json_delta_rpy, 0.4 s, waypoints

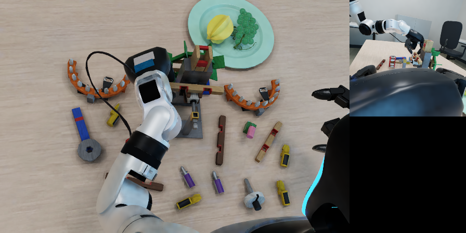R 258 -194 183, 16 99 0, 98 -16 16, 95, tips -40 25 131, -44 135 125, -59 42 53. L 352 83 118, -3 -62 -79, 100 -1 -2, 24, tips 25 68 118, 25 99 120, 54 44 49. Camera 6 210 728, 41 -20 -89, -6 -98 19

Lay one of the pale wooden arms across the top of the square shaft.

{"right": {"position": {"x": 0.1, "y": -0.1, "z": 0.2}, "rotation": {"roll": -0.1, "pitch": 0.0, "yaw": 0.1}}, "left": {"position": {"x": -0.3, "y": 13.9, "z": 18.1}, "rotation": {"roll": -0.1, "pitch": -0.2, "yaw": -0.2}, "grip": 0.24, "thumb": {"thumb_x": -0.1, "thumb_y": 0.2, "thumb_z": 0.0}, "index": {"index_x": 0.0, "index_y": -0.1, "index_z": 0.0}}}
